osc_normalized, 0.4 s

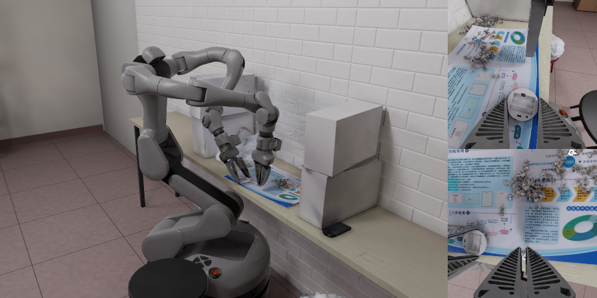R 557 -67 46, -8 9 -99, 87 -47 -12, 9. L 447 5 22, 58 -28 -76, -43 -91 0, 61. Camera 948 -1674 811, -32 88 -34, 94 34 0

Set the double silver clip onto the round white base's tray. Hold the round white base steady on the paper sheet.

[-0.227, 0.168, 0.036, 0.195, 0.182, -0.133, 0.94, 0.000, 0.000, 0.000, 0.000, 0.000, 0.000, 0.07]
